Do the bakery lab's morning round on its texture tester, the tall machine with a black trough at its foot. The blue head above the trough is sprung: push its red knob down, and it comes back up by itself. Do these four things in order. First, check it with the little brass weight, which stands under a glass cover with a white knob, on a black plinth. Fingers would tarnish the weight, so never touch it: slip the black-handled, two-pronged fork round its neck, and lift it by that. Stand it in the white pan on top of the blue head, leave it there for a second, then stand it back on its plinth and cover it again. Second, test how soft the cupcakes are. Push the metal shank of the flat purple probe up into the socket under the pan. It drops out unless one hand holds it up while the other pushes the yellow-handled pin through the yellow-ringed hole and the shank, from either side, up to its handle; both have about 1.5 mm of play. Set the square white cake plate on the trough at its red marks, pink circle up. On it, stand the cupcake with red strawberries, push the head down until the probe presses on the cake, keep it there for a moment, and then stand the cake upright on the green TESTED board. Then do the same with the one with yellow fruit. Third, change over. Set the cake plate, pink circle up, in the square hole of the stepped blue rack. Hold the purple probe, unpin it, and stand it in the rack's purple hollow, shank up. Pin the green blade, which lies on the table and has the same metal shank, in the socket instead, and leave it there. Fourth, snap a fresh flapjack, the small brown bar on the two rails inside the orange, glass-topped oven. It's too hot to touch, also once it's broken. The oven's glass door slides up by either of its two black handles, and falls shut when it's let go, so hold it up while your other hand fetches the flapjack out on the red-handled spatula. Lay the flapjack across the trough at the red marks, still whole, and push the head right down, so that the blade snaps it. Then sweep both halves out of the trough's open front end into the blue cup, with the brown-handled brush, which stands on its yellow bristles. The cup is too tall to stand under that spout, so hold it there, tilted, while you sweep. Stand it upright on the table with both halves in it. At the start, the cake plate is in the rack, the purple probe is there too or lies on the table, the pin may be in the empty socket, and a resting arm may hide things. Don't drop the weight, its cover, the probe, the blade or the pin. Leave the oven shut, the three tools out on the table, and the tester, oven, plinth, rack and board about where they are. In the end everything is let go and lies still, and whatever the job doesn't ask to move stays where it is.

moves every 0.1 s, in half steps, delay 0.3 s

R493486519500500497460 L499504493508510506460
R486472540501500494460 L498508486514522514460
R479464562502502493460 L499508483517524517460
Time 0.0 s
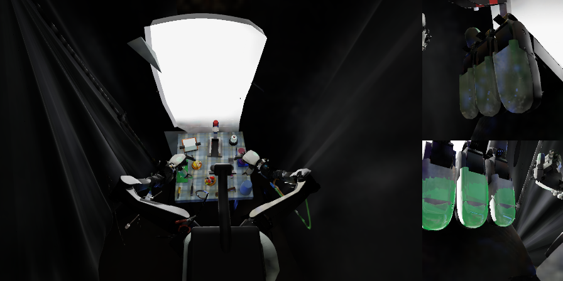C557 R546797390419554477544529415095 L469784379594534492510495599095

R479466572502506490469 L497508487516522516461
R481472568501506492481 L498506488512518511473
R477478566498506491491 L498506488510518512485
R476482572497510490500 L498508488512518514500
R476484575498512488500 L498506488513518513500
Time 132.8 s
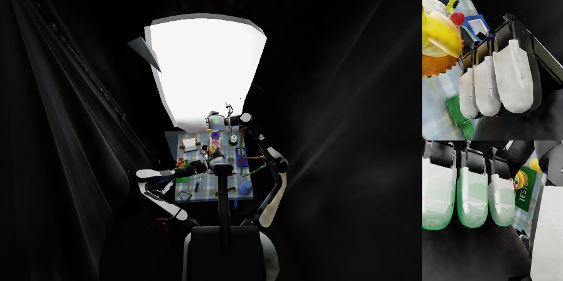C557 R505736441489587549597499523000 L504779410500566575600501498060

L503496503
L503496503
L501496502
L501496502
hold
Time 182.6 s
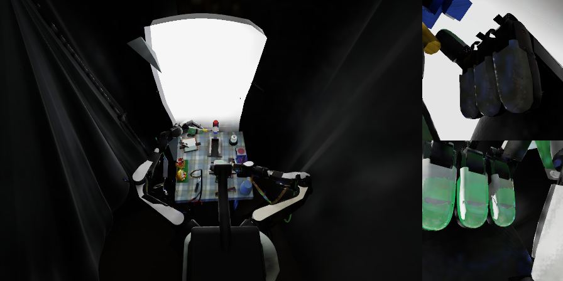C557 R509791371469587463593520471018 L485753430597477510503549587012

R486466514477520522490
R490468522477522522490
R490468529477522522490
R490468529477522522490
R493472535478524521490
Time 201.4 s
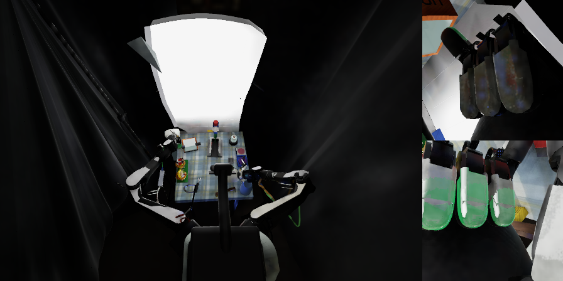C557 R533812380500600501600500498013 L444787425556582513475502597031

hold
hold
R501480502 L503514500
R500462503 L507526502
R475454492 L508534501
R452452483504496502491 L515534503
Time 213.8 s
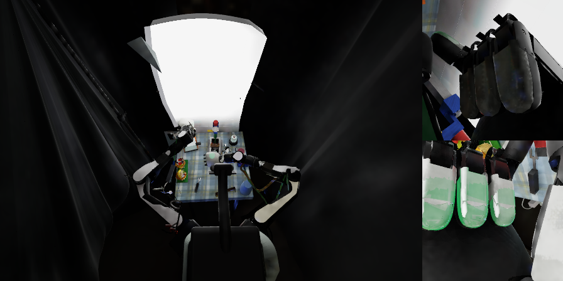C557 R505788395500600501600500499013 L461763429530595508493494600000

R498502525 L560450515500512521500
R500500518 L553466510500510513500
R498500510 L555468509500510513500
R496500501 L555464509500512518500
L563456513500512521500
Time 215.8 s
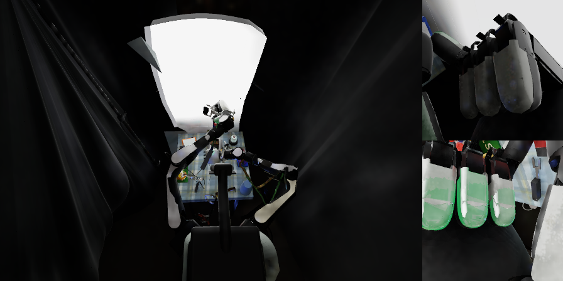C557 R505789400500600501600500499013 L503733439479597508526498596000

L508506501
L503506500
L500506500
L500506500
L500506500
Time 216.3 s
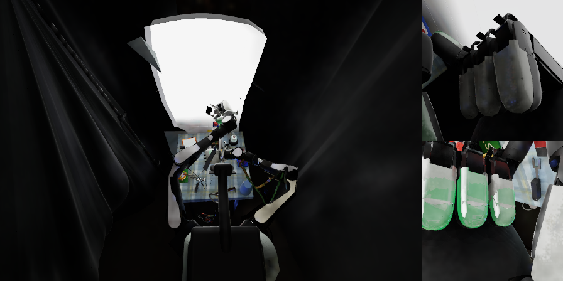C557 R505789400500600501600500499013 L505734440476597509529498596000

hold
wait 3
R502508499
R502514496
R502518493
R502514496
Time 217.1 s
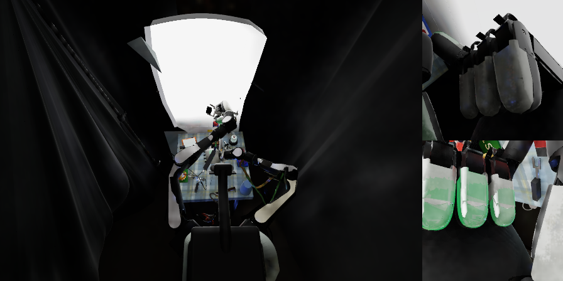C557 R505788400499600501600501499013 L505734440475596509529499596000

R500512497
R500514500
R500518500
R502516499
R502510499
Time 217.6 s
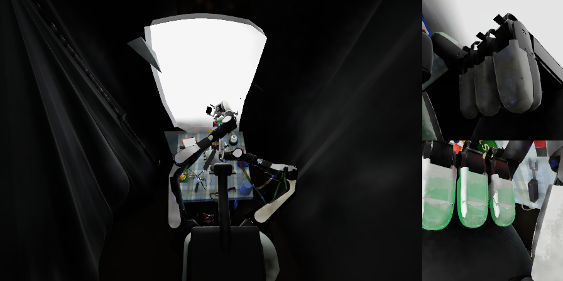C557 R505791400499600501600501499013 L505734440475596509529499596000

R502504499
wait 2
R503502485
R503502469
R500500472
R501502473
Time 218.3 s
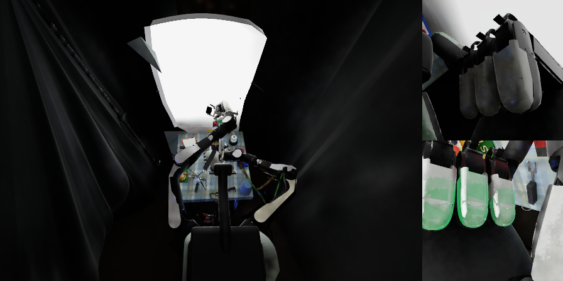C557 R504793400499600501600501498013 L505734440475596509529499596000

R504500476
R503502472
R502502480
R503502485
R501500486
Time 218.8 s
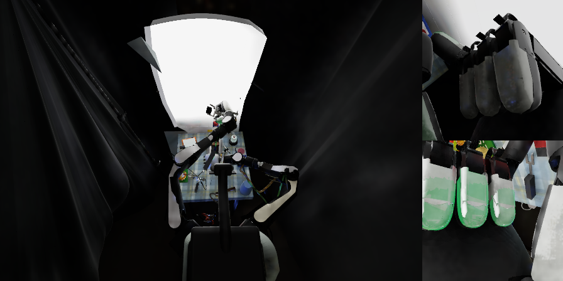C557 R504793393499600501600501499013 L505734440475596509529499596000

R502500483
R502500480
R502502480
R501502486
R502502493
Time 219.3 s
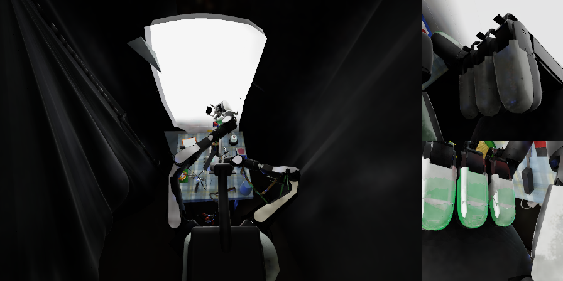C557 R504793390499600501600501499013 L505734440475596509529499596000

hold
hold
hold
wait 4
R498490486
R497482474
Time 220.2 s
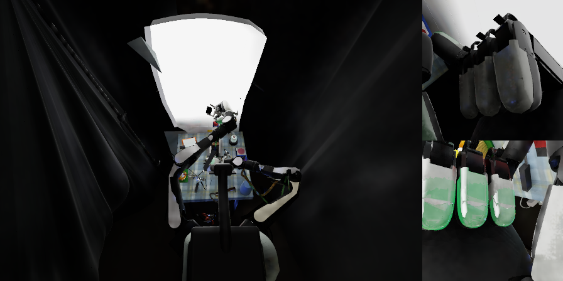C557 R504793388499600501600501499013 L505734440475596509529499596000

R496476461
R497472459
R516466463 L502518499
R536460468 L503536497
R561476488 L502546496
R579496507 L500544497
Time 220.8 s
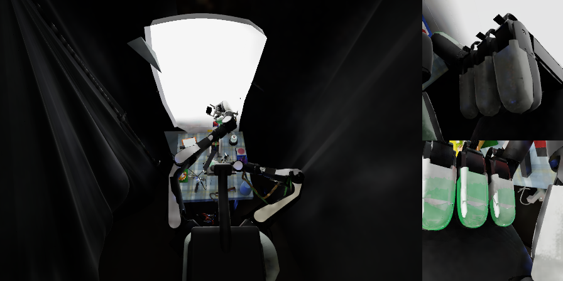C557 R505789379500600500600500500013 L505735440475596509528499596000

R570508512 L498528501
R565526516497508500491 L498528501
R564538520 L498538501
R546532511496504498491 L497532500
R543540514496504498491 L497532500
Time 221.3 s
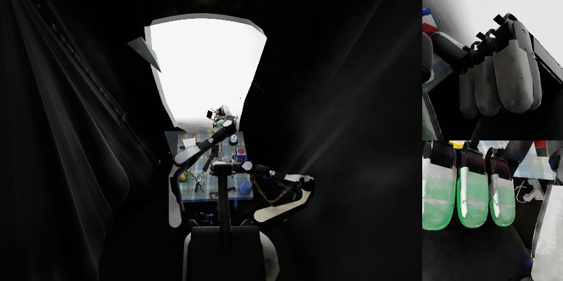C557 R516787379499600503600501500013 L506742440475596509528499596000

R540550516 L499532498
R533546509496504498491 L499530498
R526546507495502497491 L499530498
R518546509 L499528498
R518550506 L499530498
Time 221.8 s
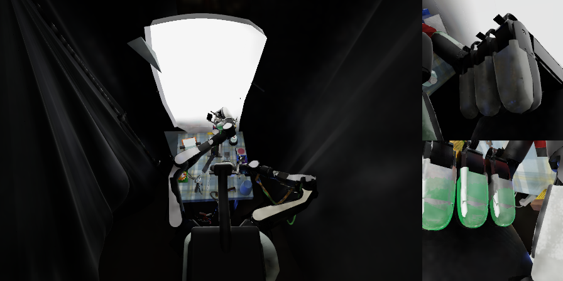C557 R526796382499600503600501499013 L506748440474596510529498596000

R514538504 L496524498
R504530502 L497522497
R500528500 L499522498
R498526501 L497524500
R499522498 L499522498
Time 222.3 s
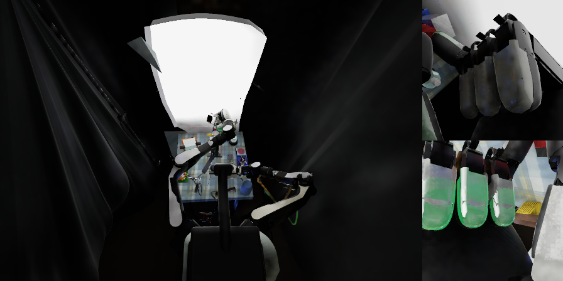C557 R531805384500600502600500499013 L506752440474596510529498596000

R498518501 L500518497
R497514500 L500516497
R498514501 L500514497
R498516501 L499514498
R500516500 L499512498
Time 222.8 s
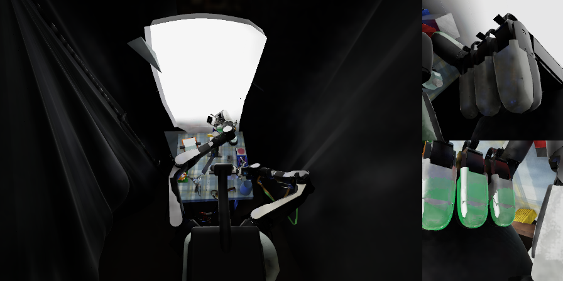C557 R531810384500600502600500499013 L506754440474596510529498596000

R497508500498500501519 L499512498
R497504500500500503519 L500510497
R498500501501500502516 L499506498
R500502500500500500510 L499504498
R500502500500500500508 L499504498
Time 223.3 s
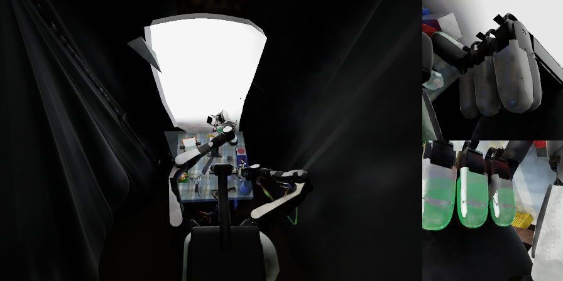C557 R531812384499600502600501499016 L506755440474596509529498596000

R498500501500500500506 L499504498
R500500500500500500505
R500500503500500500505
R500500500500500500505
R501500502500500500505
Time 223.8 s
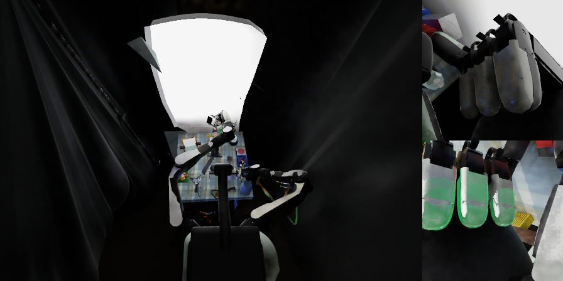C557 R531812384499600502600501499021 L506755440475596509529498596000

R500500500500500500505
R500500500500500500505
R501480502500500500505 L499480498497500500500
R498460501500500500505 L499458498
R499442506504502502540 L502436499
R501434507505502503540 L501424502
R515420506506512508540 L500424500
R529408507509520514540 L500424500
R549406496503530516532 L499422498502496499540
R562412487500536516522 L499420498502494499540
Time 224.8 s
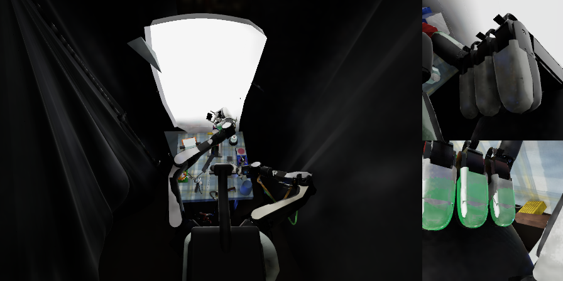C557 R530803384498600502600502497048 L506747440475597507530501595000

R563420482499536514513 L494434490497486490540
R559428477496534514509 L490444482493480482540
R541450484499524508507 L490454488495484488540
R537452479499526511506 L484464487493482488540
R537448472496530514505 L483468480490478482540
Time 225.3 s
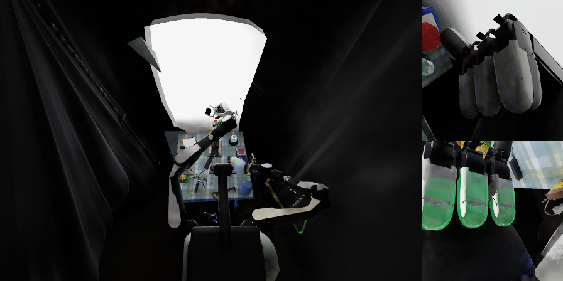C557 R540782381484599504595516472078 L505735437482598499522505597037

R538450455490534516500 L481472474486472480536
R540458451489536515500 L478468477487472482526
R539490441483528504500 L479472478489474481516
R536516436478522495500 L482476479490476482510
R527522451481514493500 L484476487493484488507
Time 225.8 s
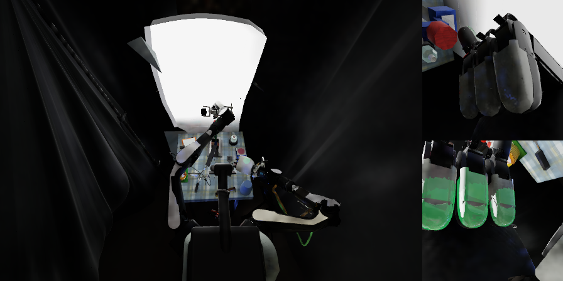C557 R547771374473596503583525449080 L501734431498599484504516599083

R518524459484506493500 L482478491495486491506
R516526466485502492500 L486480493496488493505
R513528468485502492500 L489480493498490494505
R509524477489502493500 L489478496499492496500
R505518481491500495500 L490478498502494496500
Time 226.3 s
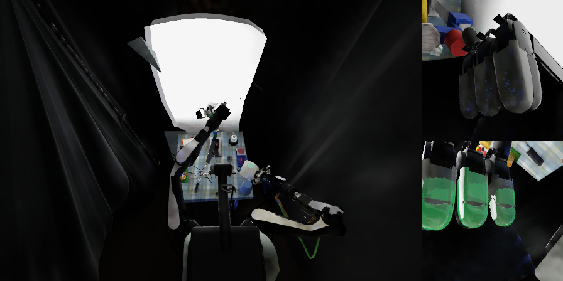C557 R553775364476597492578514439080 L499734427512596475493526596089

R503514482492500496500 L493478501
R503512487496498495500 L494478502
R501512486495498497500 L494478502
R501512486493498498500 L495478504
R501512486493498498500 L497478505
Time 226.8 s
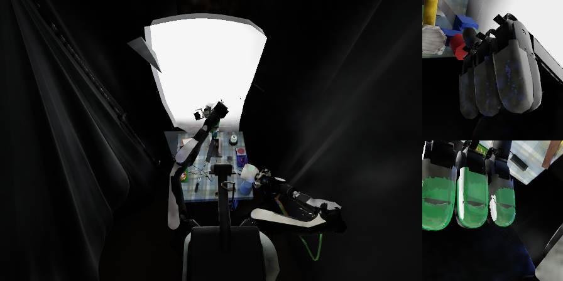C557 R555780359481597485578505437080 L497734426518594473489530595089

R501512489495498497500 L498484504
R499506493 L498492501
R497502497
hold
hold
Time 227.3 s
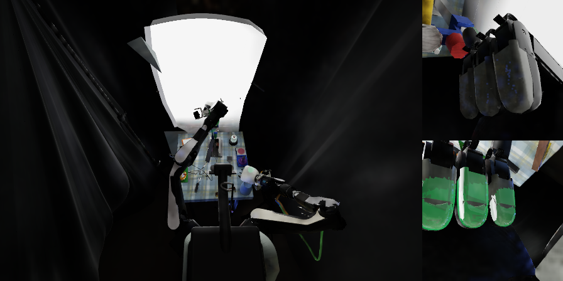C557 R556782357484597481578500438080 L497732426518595474489528595089

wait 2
R497512497
R495524497
R494538490
R492538491
R492528491495500504500
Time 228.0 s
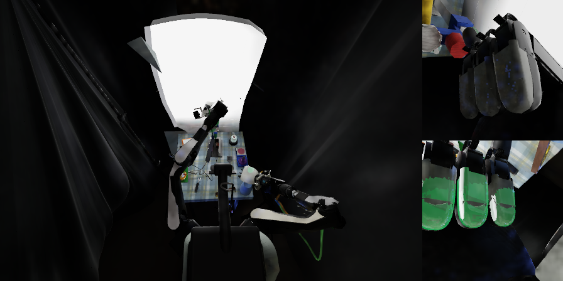C557 R556783357485597483579501438080 L497731426518595475489528595089

R495524494
R497522497
R497522497
R499518498
R499516498
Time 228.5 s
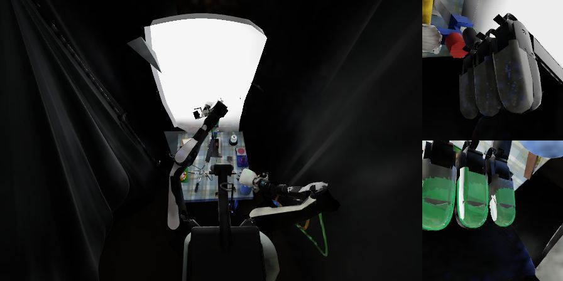C557 R555790356484597481579501438080 L497731426518595475489528595089

R502516499
R500516500
R500512500
R500506500498502501460
R501502502500502500460
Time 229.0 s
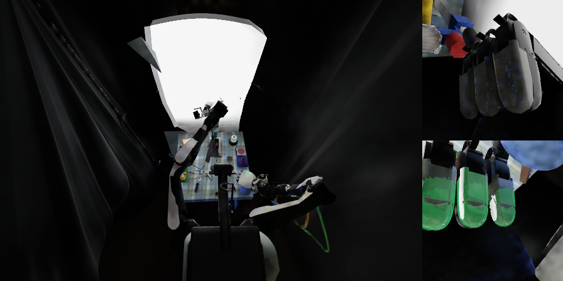C557 R554794355484597481579501439080 L497731426518595475489528595089

R504502502500500500460
R504502502500500500460
R504502502502500499460
R501500502502500499460
hold
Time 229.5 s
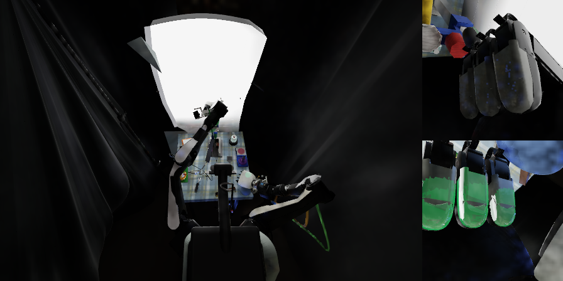C557 R554795355483597480579501438062 L497731426518595475489528595089

hold
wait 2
R500482500 L493500488492490491500
R500462500 L485500479485478482500
R499446508506500501490 L477500472481472477500
R497438518511500501490 L473504473479470478500
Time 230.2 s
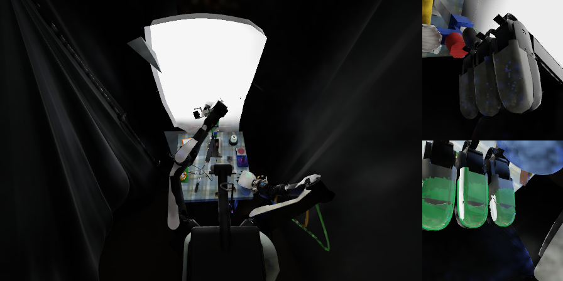C557 R554795355483597480579501438062 L497731426519595474489528595090

R483444535521498503490 L475508474479472478500
R469448550532494507490 L478510474481474480500
R468466537523494509490 L482506481488482486500
R459472532523494512490 L482508481487482485500
R451472541529492513490 L481510477485478482500
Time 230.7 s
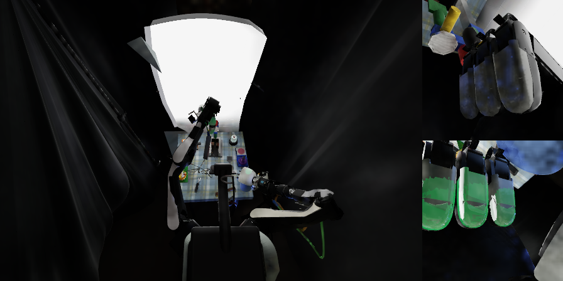C557 R552783360484598490580507440062 L494732419543584467475546585090

R458478527519494513490 L485508482487484487500
R455482524519492513490 L479510481486484486500
R454480536530490511490 L481512477483478480500
R444476539534490516490 L480518473481474477500
R440480534531488516490 L471522472479472478500
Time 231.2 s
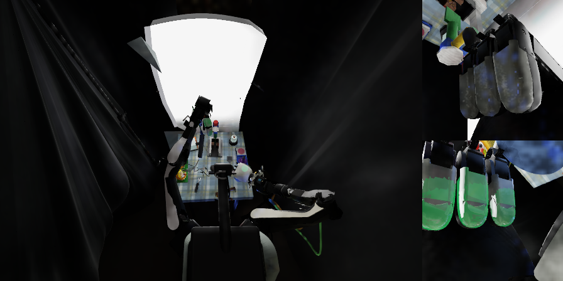C557 R544778367478597507582522447062 L490733415557575466469558576090

R438480531531488516490 L470524470479472478500
R439480533534488516490 L472524469479474478500
R438482528533488517490 L472528469478474480500
R438482526533488517490 L470528470479474478500
R440482522534488516490 L470530470479474478500
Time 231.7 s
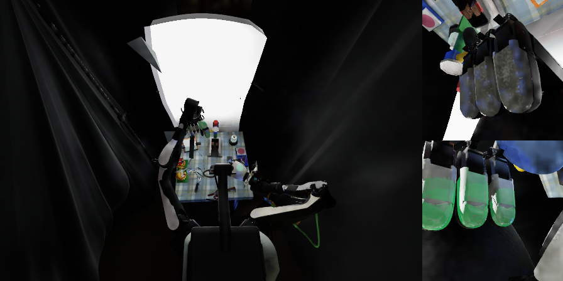C557 R533772377469589534583542464062 L488736409577557471467574559090

R440482522534486516490 L472530469479474478500
R440482519534486516490 L473532471479474478500
R440480519537488516490 L473532471481474477500
R440480516537488516490 L474534469482472479500
R439482512534488516490 L474536469479472478500
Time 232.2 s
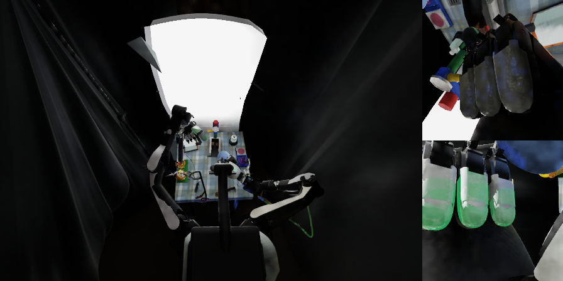C557 R521767384458572555581557487062 L484742402591537482472588539090

R442482509534488516490 L476538468479474478500
R443480506536488515490 L476538471479474478500
R461488504522492510490 L481526480488484486500
R464488501519492510490 L483524483490484488500
R467486498522492510490 L490522485490482488500
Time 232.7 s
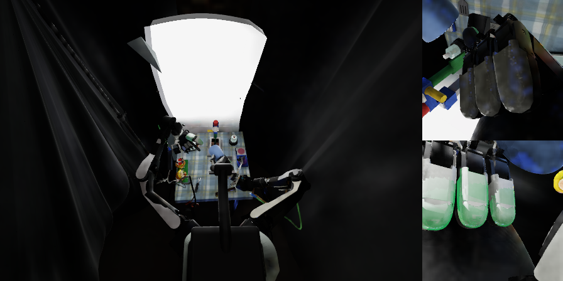C557 R509763387447548569576564513062 L481749395599517499483597518090

R470484502525492511490 L491526479487484487500
R479490500514494507490 L488518486492490494500
R482490500511496507490 L494516490495492494500
R483488498511496507490 L501512494495492494500
R486488499514498507490 L504514492495492494500
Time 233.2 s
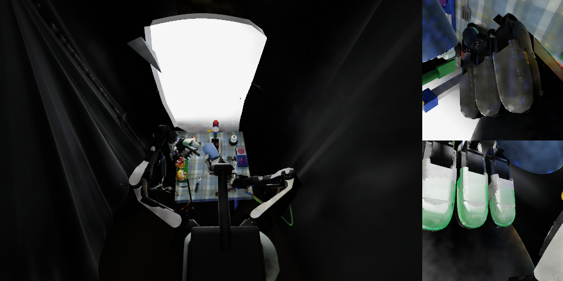C557 R501761387440533573570565529062 L479754391599507511492599507090

R485490497514496507490 L502514493495492494500
R483490496511496507490 L501514492493492495500
R485490497511496507490 L499514493493492495500
R487490497509498505490 L499510493496496495500
R494492499505498503490 L497506497
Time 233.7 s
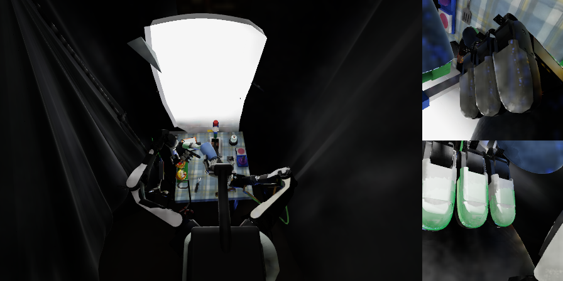C557 R498760387437524574568564537062 L479756390598502517497600503090

R500494500
R503494500
R503494500
R503494500
R501494502
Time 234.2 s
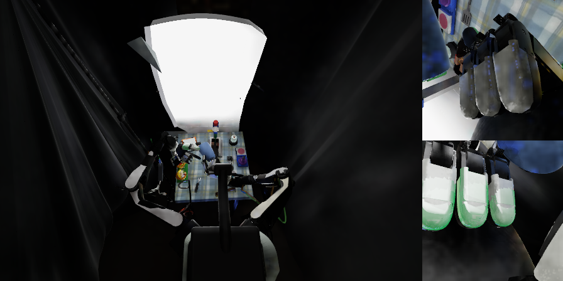C557 R496759387436520574566563540062 L479757389598500520500600501090

hold
hold
hold
hold
L515500506
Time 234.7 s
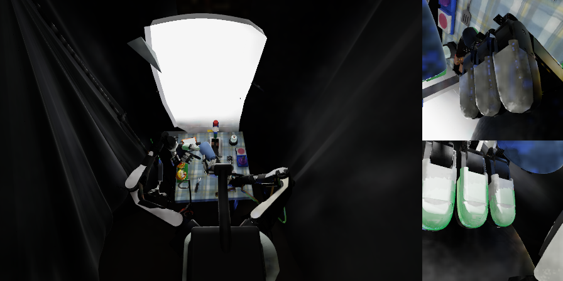C557 R496758387435519574566564541062 L479758389598500520500600500090

L530498511500500503500
L540498511
L542498507
L532498504
L525498505
L521500503
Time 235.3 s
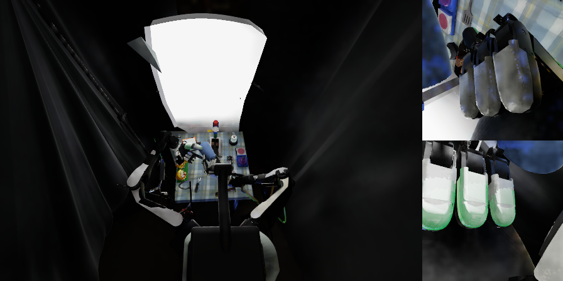C557 R496758387435519574566564541062 L484758390598502521499600500090

L521500503
L514500501
L513500503500502500500
L515500503
L518500503
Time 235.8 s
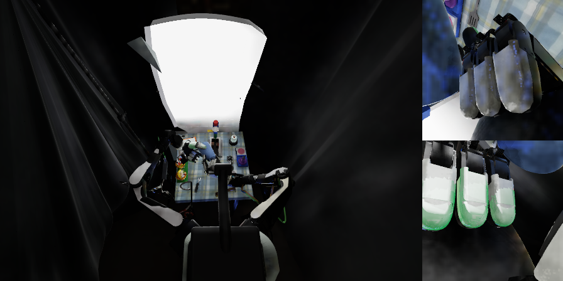C557 R496758387435519574566564541062 L489758391598501520499600500090

L515500503
L508500501498500501460
L504500502498500501460
L501500502500500500460
L501500502500500500460
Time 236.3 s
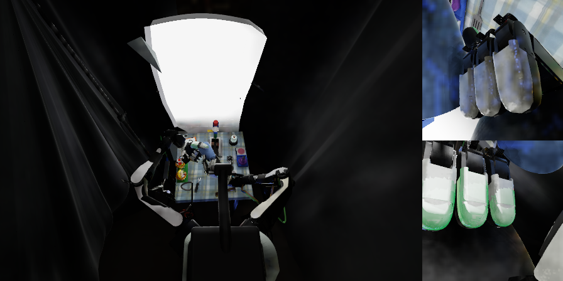C557 R496758387435519574566564541062 L492758392598501519499600500083

L501500502500500500460
L500500500500500500460
hold
hold
hold
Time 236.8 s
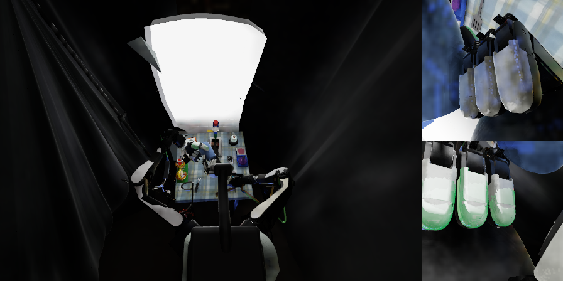C557 R496758387435519574565564541062 L492758392598501519499600500070

hold
R500502500500500500528
R500502500500500500528
R500502500500500500524
R500500500500500500514
R500500500500500500509
R500500500500500500507
R500500500500500500506
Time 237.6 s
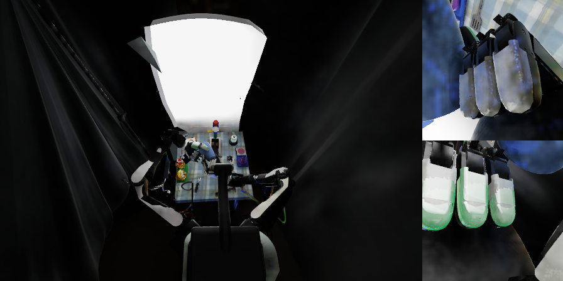C557 R496758387435519574565564541076 L492758392598502519498600500070

R500500500500500500505
R500500500500500500505
R514498486
R528496471
R538492458
R541490453
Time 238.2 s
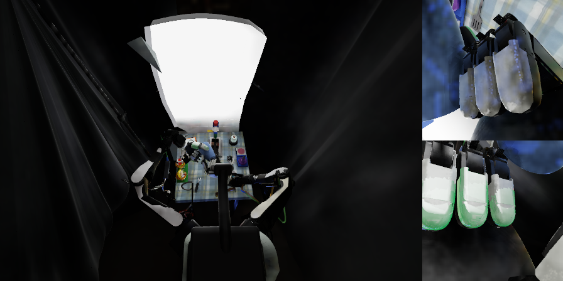C557 R496758386436518574565563541080 L492758392598502519498600500070

R542492454490502501460 L506520495506508510490
R545498457480504501460 L514542488511514522490
R543508464470506504461 L521556485514518530490
R538516471464508504478 L526558481516520528490
R532520476461508504489 L527558483516522528490
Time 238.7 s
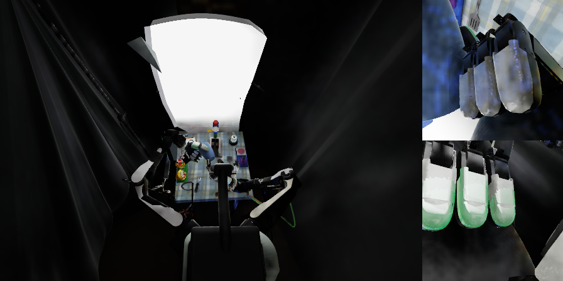C557 R504757377436520574565565539065 L492760392598506518494600502070

R528518477461508506500 L526560484516522528490
R526518478461510506500 L525562487516522528490
R525520479461508506500 L524564485516522528490
R525522479461508506500 L525566487514522530490
R526520481463510505500 L527566488514522530490
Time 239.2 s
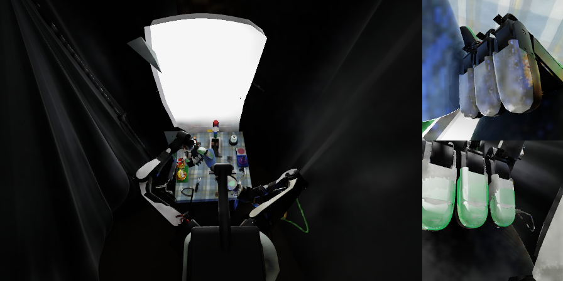C557 R513761371440541569564576510035 L496776389595531504469593519070

R524520482463508505500 L527570495516522528490
R523520484463508505500 L526574499515522527490
R515512490476506502500 L520550499510514518490
R515512490476506502500 L517540504505510512490
R518518487468508506500 L510540518505508509490
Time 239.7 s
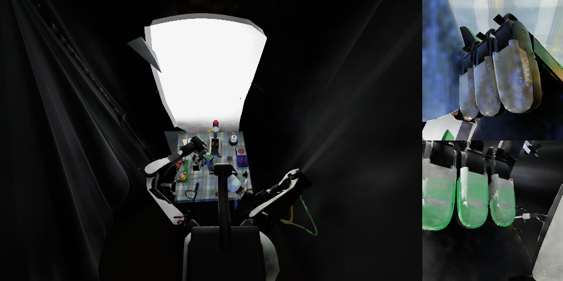C557 R518767367442558557560578481035 L500792388584553494452580537070

R521522485463510505500 L504532517505504506490
R521522485463508505500 L504514507
R521522485463508505500
R525522487463510502500
R524520488464510504500
